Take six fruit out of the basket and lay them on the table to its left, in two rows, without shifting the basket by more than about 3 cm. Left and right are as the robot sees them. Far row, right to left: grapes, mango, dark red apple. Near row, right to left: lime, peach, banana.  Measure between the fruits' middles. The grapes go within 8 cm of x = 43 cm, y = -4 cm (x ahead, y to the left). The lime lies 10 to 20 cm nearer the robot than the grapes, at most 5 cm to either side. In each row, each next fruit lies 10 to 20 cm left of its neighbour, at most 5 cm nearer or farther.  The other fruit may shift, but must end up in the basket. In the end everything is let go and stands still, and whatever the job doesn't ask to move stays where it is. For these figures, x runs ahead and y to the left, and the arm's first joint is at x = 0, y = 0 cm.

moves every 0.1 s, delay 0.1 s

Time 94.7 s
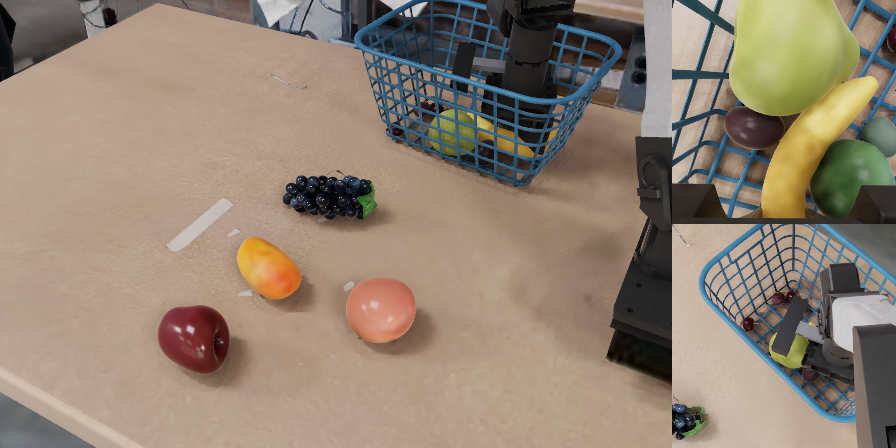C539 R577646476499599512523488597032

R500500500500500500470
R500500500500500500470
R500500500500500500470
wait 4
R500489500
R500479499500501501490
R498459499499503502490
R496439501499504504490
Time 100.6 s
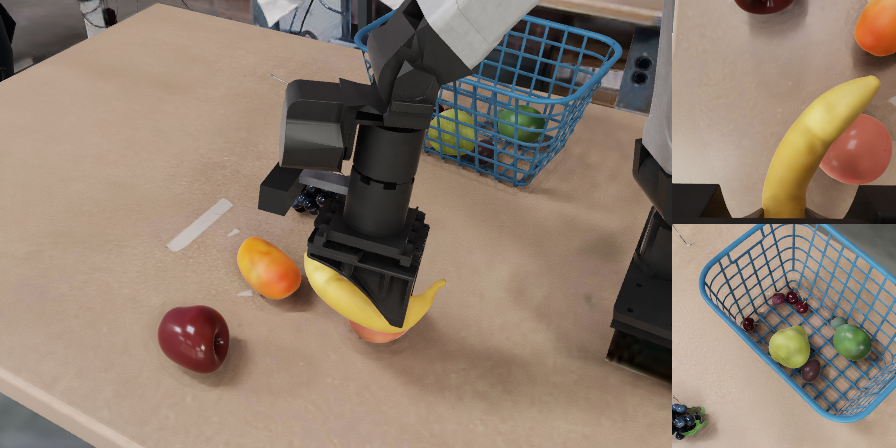C539 R518630371485598491525513596030

R466514468499502507490
R472510473499502506490
R474512473499502506490
R473511475499502506490
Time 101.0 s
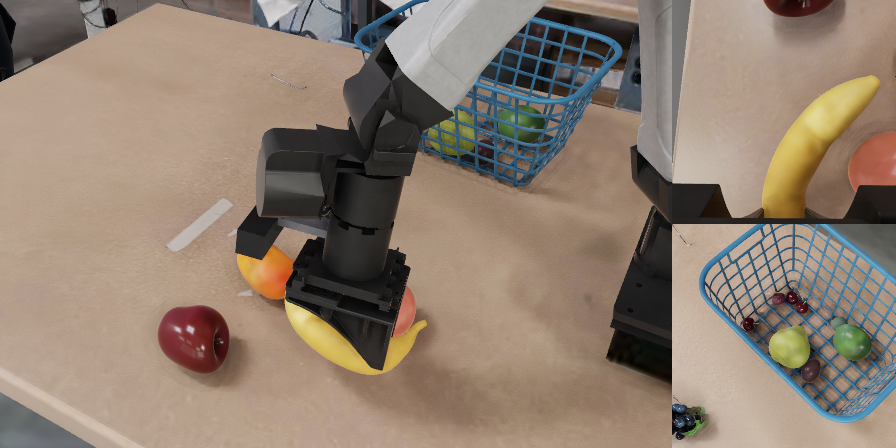C539 R513637363484598490524514596030

R472513474499502506490
R477508479499502505490
R480506483499502505490
R481505486499502505490
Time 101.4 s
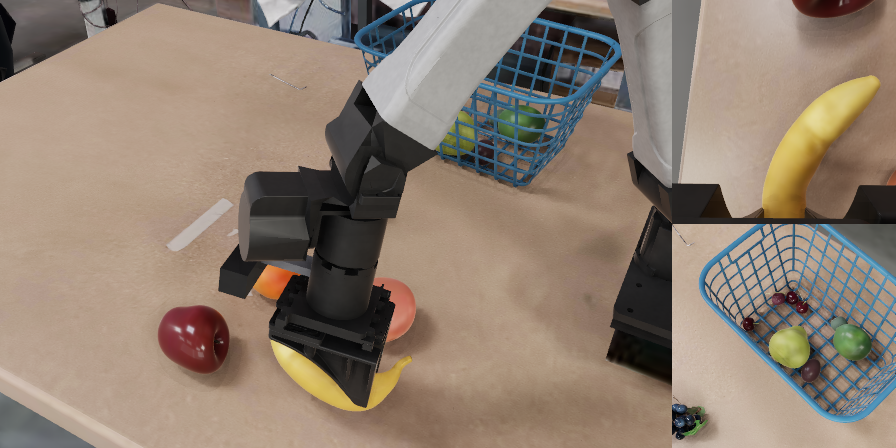C539 R509642357483598489525515596030

R482506487499501505490
R484506486499501504490
R486503487500501504490
R486499489500501504490
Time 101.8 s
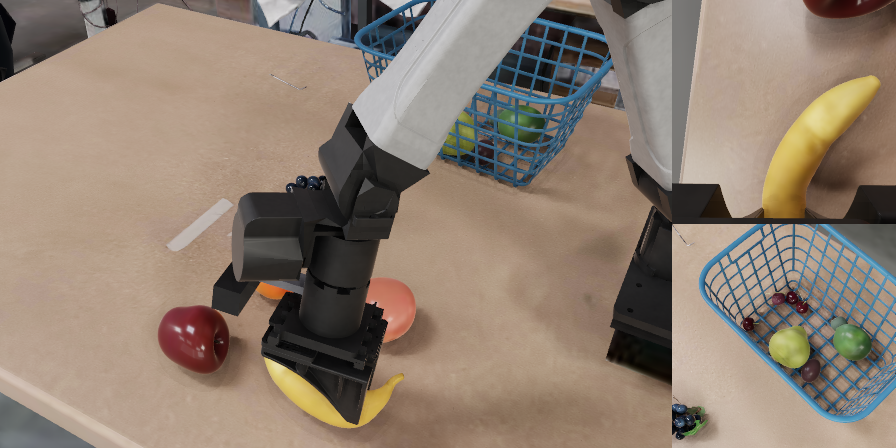C539 R507646355482598488525516596030

R487499491500501504490
R487500492500501504490
R488503493500501503490
R489504493500501503490
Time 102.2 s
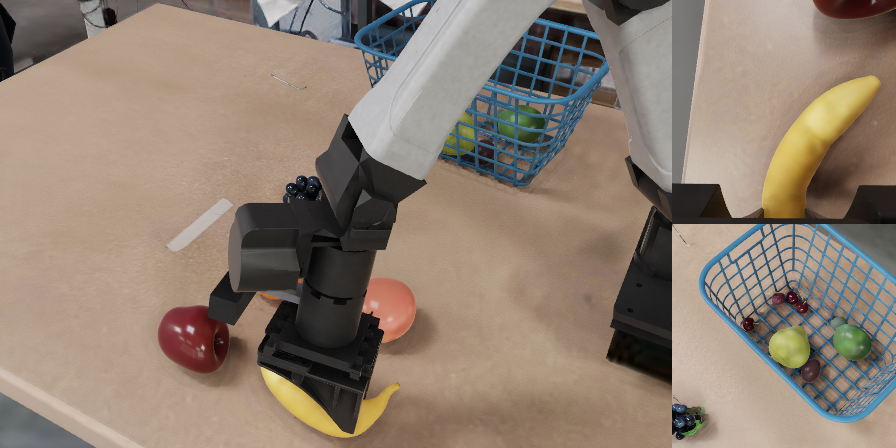C539 R506648354482598488525516595030

R490500493500501503490
R490498493500501503490
R491498493500500503490
R491498494
